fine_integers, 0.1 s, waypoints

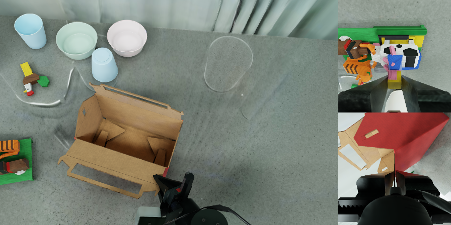R 308 -31 177, 76 53 -38, -53 17 -83, 3. L 349 431 131, 43 7 -90, -17 99 -1, 20. Camera 168 6 853, 40 -9 -91, -2 -100 8
30849,-3124,17685,-14923,12909,-3262,253,34931,43050,13134,-2284,26846,415,2001

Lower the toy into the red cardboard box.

30321,-2759,17390,-15116,12723,-3015,0,34968,43071,13150,-2160,26839,384,711
